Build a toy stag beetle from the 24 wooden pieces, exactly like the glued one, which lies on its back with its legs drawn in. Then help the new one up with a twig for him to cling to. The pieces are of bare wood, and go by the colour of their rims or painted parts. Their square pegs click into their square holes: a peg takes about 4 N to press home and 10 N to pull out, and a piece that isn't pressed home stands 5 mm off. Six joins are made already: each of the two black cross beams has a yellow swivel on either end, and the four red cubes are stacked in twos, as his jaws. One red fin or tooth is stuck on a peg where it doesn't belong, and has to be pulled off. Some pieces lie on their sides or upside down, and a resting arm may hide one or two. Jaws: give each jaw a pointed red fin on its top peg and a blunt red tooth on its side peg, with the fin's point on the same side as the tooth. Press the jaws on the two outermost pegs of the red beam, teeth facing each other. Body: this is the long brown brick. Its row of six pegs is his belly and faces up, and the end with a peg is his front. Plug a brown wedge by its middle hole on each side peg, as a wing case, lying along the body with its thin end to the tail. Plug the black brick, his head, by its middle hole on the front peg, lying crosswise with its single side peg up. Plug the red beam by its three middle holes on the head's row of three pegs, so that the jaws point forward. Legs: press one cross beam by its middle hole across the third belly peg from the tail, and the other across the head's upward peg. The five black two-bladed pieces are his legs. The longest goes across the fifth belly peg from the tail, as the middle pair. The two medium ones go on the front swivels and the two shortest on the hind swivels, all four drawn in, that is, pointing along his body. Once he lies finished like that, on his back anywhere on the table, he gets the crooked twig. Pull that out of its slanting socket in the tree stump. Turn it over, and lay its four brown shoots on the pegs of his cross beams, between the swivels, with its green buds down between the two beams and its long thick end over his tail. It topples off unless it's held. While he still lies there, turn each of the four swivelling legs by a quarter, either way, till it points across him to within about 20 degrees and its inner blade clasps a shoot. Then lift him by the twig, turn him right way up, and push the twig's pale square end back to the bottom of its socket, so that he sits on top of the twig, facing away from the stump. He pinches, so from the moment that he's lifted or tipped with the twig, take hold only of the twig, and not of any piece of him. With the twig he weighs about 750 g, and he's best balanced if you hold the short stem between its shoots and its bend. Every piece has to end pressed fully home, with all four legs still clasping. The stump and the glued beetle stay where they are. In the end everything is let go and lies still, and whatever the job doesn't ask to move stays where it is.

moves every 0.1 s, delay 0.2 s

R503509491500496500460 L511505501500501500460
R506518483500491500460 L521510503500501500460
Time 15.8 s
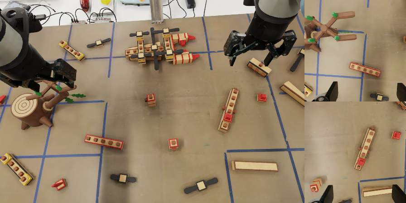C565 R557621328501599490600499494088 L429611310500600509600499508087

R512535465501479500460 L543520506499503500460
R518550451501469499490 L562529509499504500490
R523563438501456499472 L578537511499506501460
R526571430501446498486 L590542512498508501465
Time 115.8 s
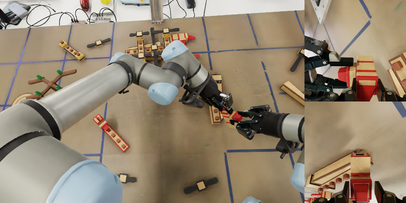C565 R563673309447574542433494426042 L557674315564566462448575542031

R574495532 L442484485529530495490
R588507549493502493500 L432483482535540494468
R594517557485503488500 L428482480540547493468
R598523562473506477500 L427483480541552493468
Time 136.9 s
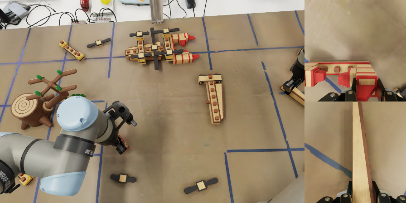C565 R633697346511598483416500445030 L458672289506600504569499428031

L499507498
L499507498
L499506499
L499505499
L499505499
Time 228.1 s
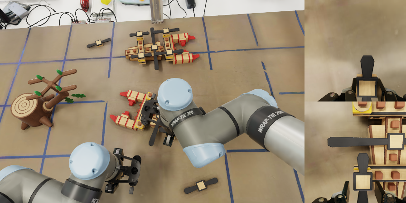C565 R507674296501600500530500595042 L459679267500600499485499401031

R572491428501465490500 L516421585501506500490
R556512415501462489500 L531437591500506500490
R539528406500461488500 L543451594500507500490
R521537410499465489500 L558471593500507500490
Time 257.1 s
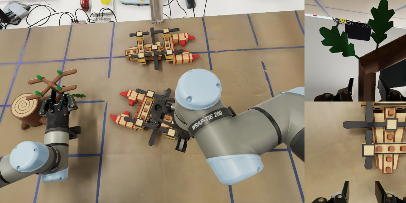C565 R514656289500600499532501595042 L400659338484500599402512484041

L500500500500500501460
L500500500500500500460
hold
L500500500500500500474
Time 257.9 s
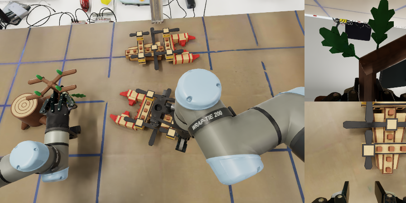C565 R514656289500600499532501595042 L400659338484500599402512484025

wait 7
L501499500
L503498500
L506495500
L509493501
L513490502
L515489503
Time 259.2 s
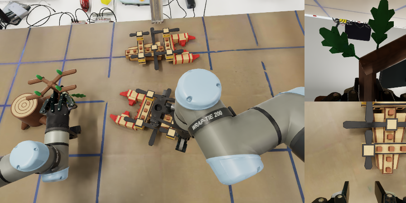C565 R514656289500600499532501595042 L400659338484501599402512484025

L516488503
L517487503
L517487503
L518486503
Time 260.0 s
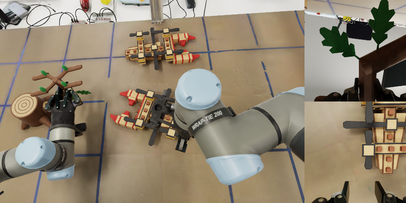C565 R514656289500600499532501595042 L408654339484501599402512484025

L502497500
L501498500
hold
hold
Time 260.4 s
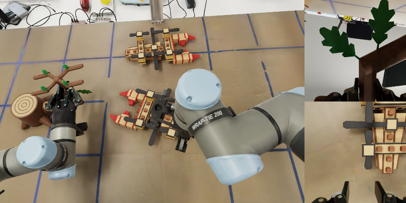C565 R514656289500600499532501595042 L408653339484501599402512484025

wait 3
R500497511498502502500 L505494501
R500494522496504504500 L510488502
R501488543488510509500 L521477496501501493490
R501482561481515513500 L531468489502502486490
R501478575474521516500 L539461471504505470490
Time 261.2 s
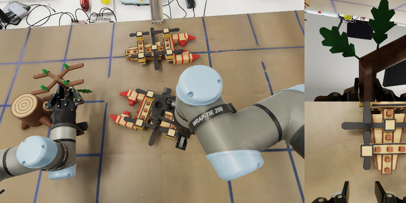C565 R514656292498600497534503594042 L410651339484500599402512484025

R502475585468524518500 L544456454505507457490
R502475583469523517500 L547457445506508447490
R502476578471521515500 L550461441505509440490
R502480565477516511500 L554468445504510436490
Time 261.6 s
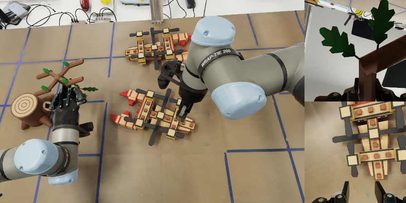C565 R514650310483596477547529584042 L419641332488500599408537489025

R502484553483512508500 L557474450503510434490
R501490536489508505500 L560481457502510433490
R501494522493505503500 L563486463500510433490
R501497512496503502500 L565491469499510433490
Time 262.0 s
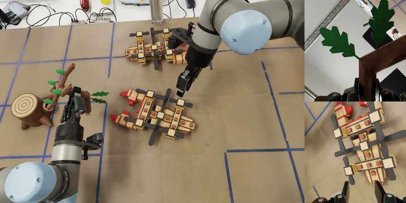C565 R514646325470588463553547570042 L432633320497500600439579498025

R500499506 L566494474497510433490
R500499503 L568497479496510433490
L569501483494511433490
L570506489493510433490
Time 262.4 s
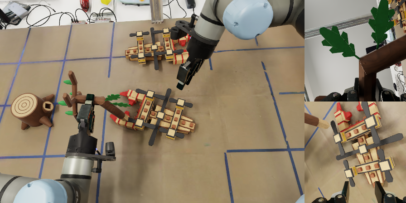C565 R514645328468586461554550567042 L448631312506500600491600500025

L570509493491510433490
L571516500490510433490
L571520505488510433490
L570528514487510434490
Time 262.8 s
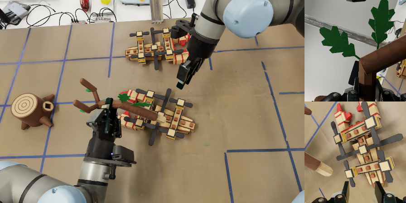C565 R514645328468586461554551567042 L465632310515500599545589493025

L570534521485511434490
L568544527484510436490
L567551531483510437490
L555559527485509447490
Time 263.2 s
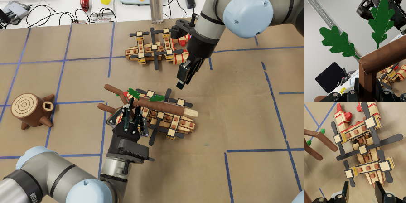C565 R514645328468586461554551567042 L481639314524500597584551480025

L542563521487507457490
L527558513491505471490
L516551507494503483490
L508536503497502491490
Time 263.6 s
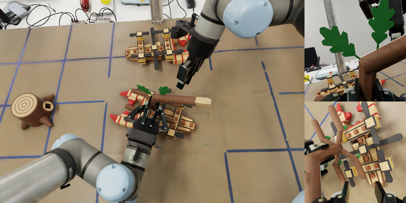C565 R514645328468586461554551567042 L494652320530500595595509470025

L504523501498501496490
L502514500
L501508500
L500505500
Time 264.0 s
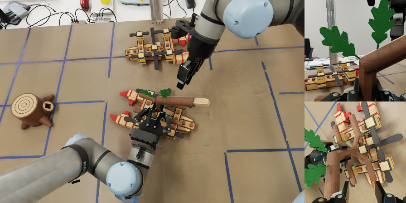C565 R514645328468586461554551567042 L496660321532500595595501468025

L500503500
hold
hold
hold
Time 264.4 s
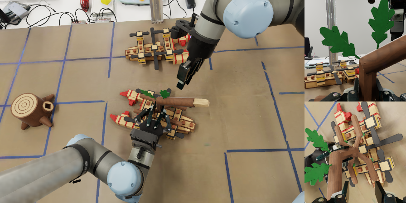C565 R514645328468586461554551567042 L496661321532500595595501468025

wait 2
L500506499501500499490
L499511498
L499517498
L499520498
L500521499
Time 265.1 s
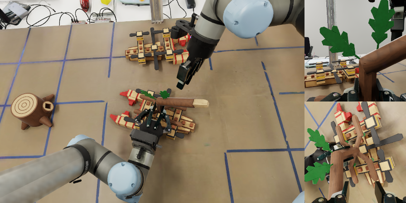C565 R514645328468586461554551567042 L496663321532500595595500468025

L500521499
L500517499
L500514499
L500509500
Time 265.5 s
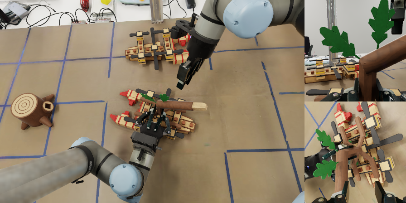C565 R514645328468586461554551567042 L496668321532500595595500468025

L500505500
L500503500
hold
hold
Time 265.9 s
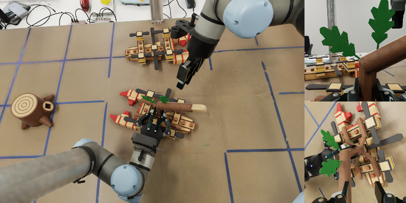C565 R514645328468586461554551567042 L496670321532499595595500468025

hold
hold
R507511498503497503460
R513522495505495506460
R526542491513488514460
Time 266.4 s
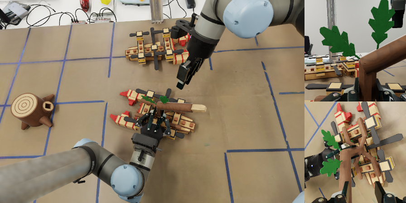C565 R514645328468586461554551567042 L496670321532499595595500468025

R536557487520483521490 L500501500
R536567484524480524472
R532573482525480524487
R517567482520485518500
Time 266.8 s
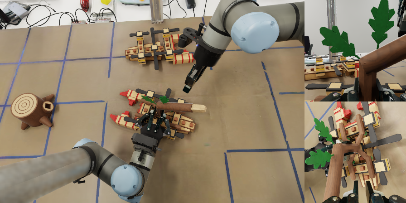C565 R520655326461586467540549578002 L496670321532499595595500468025

R502560483514489512500
R492549485508494507500
R487541488504497504500
R491531497
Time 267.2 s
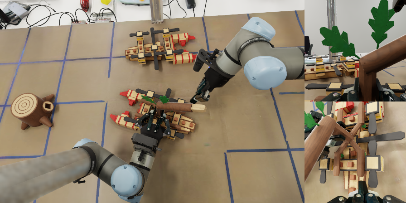C565 R524671322452584475524540589001 L496670321532499595595500468025

R497522506
R503514515
R508508522
R508504528
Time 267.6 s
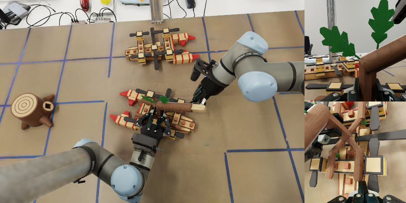C565 R522678322451584475522539589001 L496670321532499595595500468025

R506503531
R501502531
R496501530
R495501522
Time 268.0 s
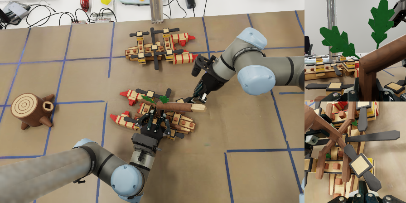C565 R524679328451583475522539589000 L496670321532499595595500468025

R495501514
R496501508
R498501504
hold
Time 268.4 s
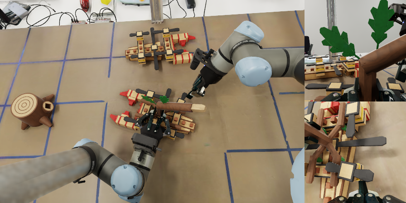C565 R523679333451584476522539589000 L496670321532499595595500468025

hold
hold
hold
hold
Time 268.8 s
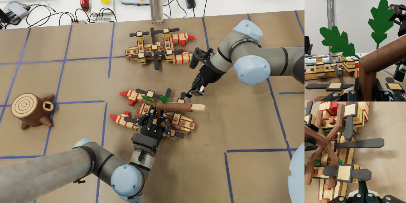C565 R522679334451583475522539589000 L496670321532499595595500468025

hold
R506493500
R511486502
R507475515502500497500
R502466529503500495500
R482461548506500490500
R463458563508500485500
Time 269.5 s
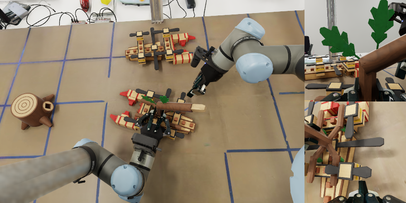C565 R524676336452584476522539589000 L496670321532499595595500468025

R439464562510500481500
R420470556511500477500
R404482535512500475500
R394491517513500474500
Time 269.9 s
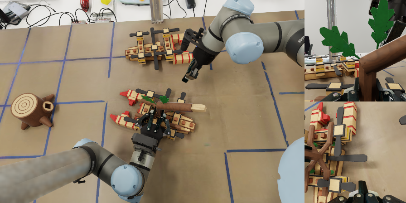C565 R514667350463591481526530592000 L496670321532499595595500468025

R397505489513500475500
R403515467513500476500
R419522452512500479500
R432526444510500482500
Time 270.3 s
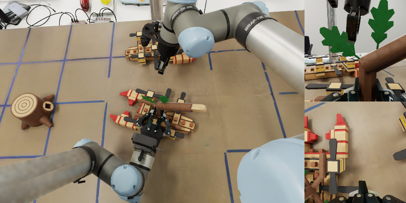C565 R490666352484598490531515594000 L496670321532499595595500468025

R452532453507500487500
R468537463505500491500
R482536479503500495500
R492534492502500497500
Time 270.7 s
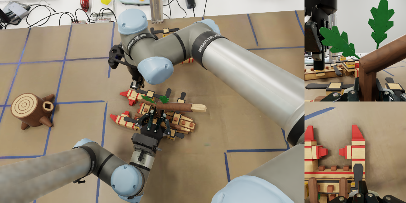C565 R475672340498600498532503595000 L496670321532499595595500468025

R498525507
R501517518
R506510525
R509504531
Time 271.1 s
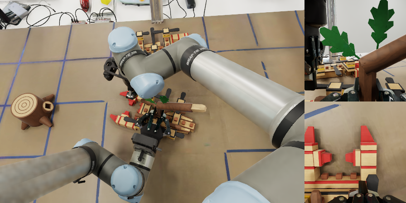C565 R472680338500600499532501595000 L496670321532499595595500468025

R515502530
R519501529
R524500525
R528500522
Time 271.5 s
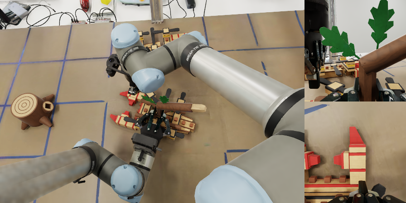C565 R475681345500600499532501595000 L496670321532499595595500468025

R530500516
R532500511
R525499507
R517498504
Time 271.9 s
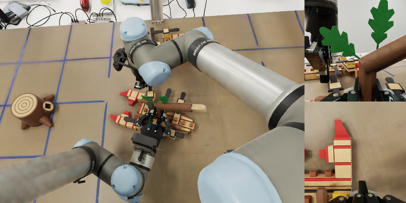C565 R481682350500600499532501595000 L496670321532499595595500468025

R510498503
R506498502
R503498502
R502498502
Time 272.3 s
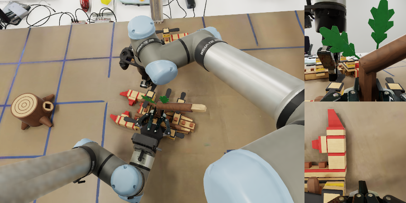C565 R485681350500600499532501595000 L496670321532499595595500468025

R501498501
hold
hold
hold
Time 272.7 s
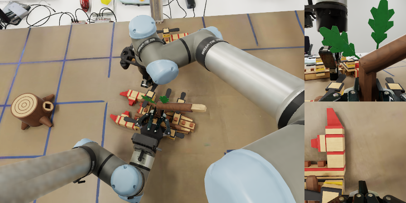C565 R485681351500600499532500595000 L496670321532499595595500468025

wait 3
R499492500
R497484501
R488478489499500498500
R479473477498500495500
R466477453496500488500
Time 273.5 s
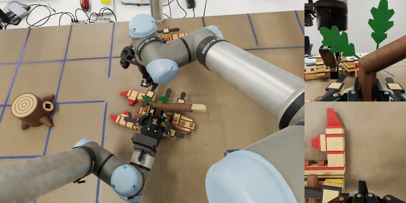C565 R485679351500600499532500595000 L496670321532499595595500468025

R456482434494500483500
R451487423493500479500
R448490418493500478500
R455499424493500480500
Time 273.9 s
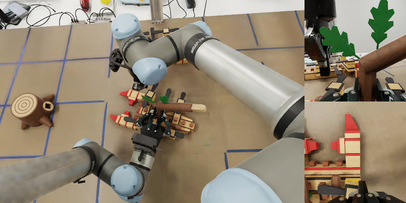C565 R477673339510599496532501595000 L496670321532499595595500468025

R461505432494500483500
R476515451496500488500
R489523467498500493500
R495524476499500496500
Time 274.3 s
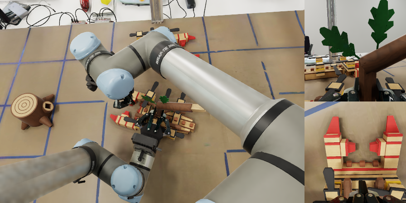C565 R466673322526596490532501595000 L496670321532499595595500468025

R497523479
R494518477
R490512474
R490507471
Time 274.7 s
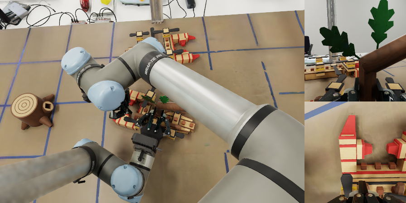C565 R465678316529595490533500595000 L496670321532499595595500468025

R490504469
R495501467
R499501466
R504500468
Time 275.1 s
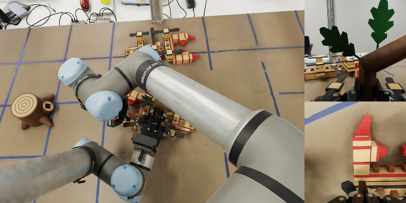C565 R463680309529595490532500595000 L496670321532499595595500468025

R508500469
R508500477
R506500485
R503500491
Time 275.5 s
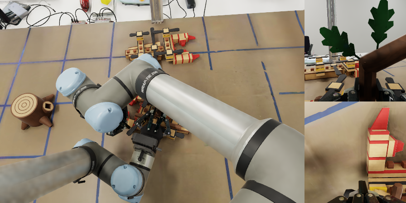C565 R464680302529595490532500595000 L496670321532499595595500468025

R501500495
R500500497
hold
hold
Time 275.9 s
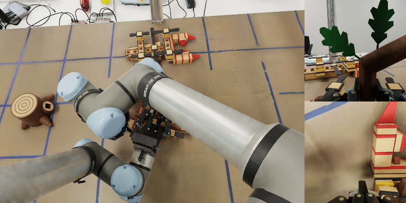C565 R465680300529595490532500595000 L496670321532499595595500468025

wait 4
R496492502
R493484504
R494465504502499502500
R497449504504499503500
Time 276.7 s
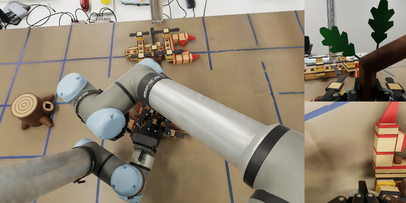C565 R464679299529595490532500595000 L496670321532499595595500468025

R507427502508499507500
R515410501512498510500
R529401498516498513500
R540397497518498515500
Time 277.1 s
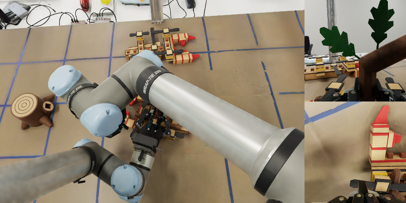C565 R464666300526596494532498595000 L496670321532499595595500468025

R559408494520498517500
R575420491522498519500
R591449489523498520500
R602473487524498520500
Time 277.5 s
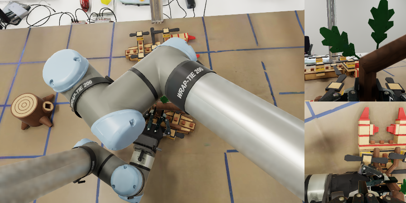C565 R475642299513599509531487594000 L496670321532499595595500468025

R601510486524498520500
R597538486523497520500
R581566488522497519500
R567585490521497518500
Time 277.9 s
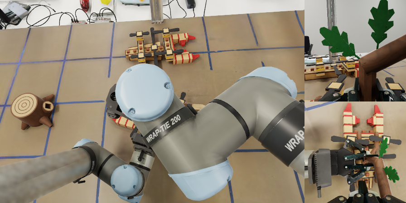C565 R498637297495596528533475591000 L496670321532499595595500468025

R549591494518498515500
R537591498515498513500
R521580505511499509500
R510569511507499506500
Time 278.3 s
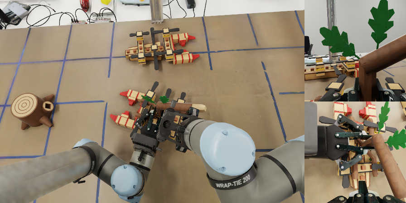C565 R513657296481588543536465587000 L496670321532499595595500468025

R501556515504500503500
R497546517
R495533507
R494524496
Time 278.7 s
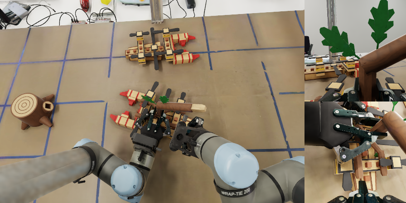C565 R515673298476584548537462585000 L496670321532499595595500468025

R494515484
R493509475
R490505472
R487503471
